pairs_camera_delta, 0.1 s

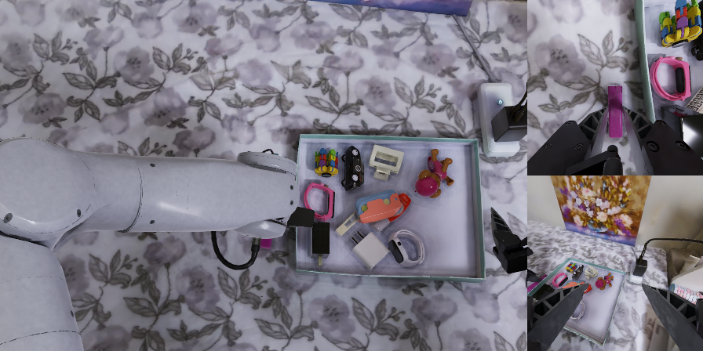R 347 41 920, -20 -58 79, 97 -25 6, 78. L 7 76 1108, 3 19 98, 99 16 -6, 21. Camera 1091, 0 -32 -95

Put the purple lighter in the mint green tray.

L: position x=-1 y=-3 z=-12 rotation rx=-0.1 ry=+0.0 rz=+0.0 grip=-21
